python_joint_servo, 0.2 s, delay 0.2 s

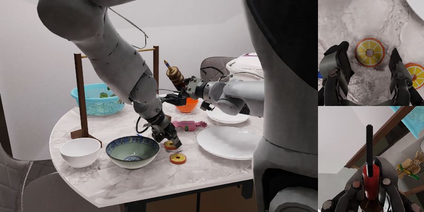R joints -96 -98 81 -96 37 -9 3, 490 -128 165, 100 5 -1, -4 74 -67, 7. L joints 7 -64 31 -82 30 -20 -13, 364 18 23, -1 -54 -84, -100 1 1, 59. Camera -193 560 407, 71 -63 -32, -66 -75 0
right.servo_j([-1.675, -1.718, 1.421, -1.683, 0.648, -0.152, 0.045])
right.gripper.move(0.007)
left.servo_j([0.122, -1.121, 0.542, -1.435, 0.524, -0.346, -0.230])
left.gripper.move(0.059)

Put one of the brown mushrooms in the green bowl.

right.gripper.move(0.000)
left.servo_j([0.082, -1.025, 0.505, -1.483, 0.547, -0.403, -0.092])
left.gripper.move(0.068)
